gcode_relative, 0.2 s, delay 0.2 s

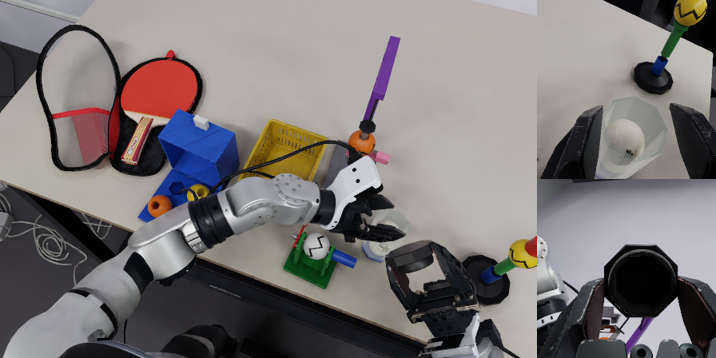R 279 -138 229, 25 74 62, 39 -67 64, 50. L 373 -114 113, 40 -84 -35, -83 -50 26, 48. Camera 74 -59 687, 43 21 -88, 44 -90 0

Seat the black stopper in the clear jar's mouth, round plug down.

T1 G91 G1 X2.0 Y11.9 Z6.6 A0.0 B0.0 C0.0 S42.6
T2 G91 G1 X-13.4 Y22.9 Z11.6 A-2.3 B1.4 C-2.0 S67.7
